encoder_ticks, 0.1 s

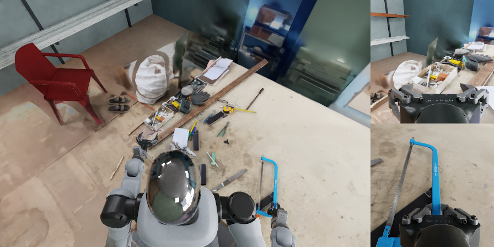R joints -154 75 73 126 40 -9 -5, 109 -535 39, 65 -32 -69, -28 -94 17, 19. L joints 85 -78 -34 -116 -12 27 4, 542 219 102, 95 -14 -28, -14 -99 3, 102. Camera -147 -31 1220, 56 1 -83, 1 -100 -1
294,2903,2884,3481,2501,1950,1992,19,3010,1156,1664,728,1908,2350,2093,102

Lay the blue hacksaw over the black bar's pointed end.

394,2938,2794,3589,2414,1832,2078,0,3010,1156,1664,728,1908,2350,2093,102
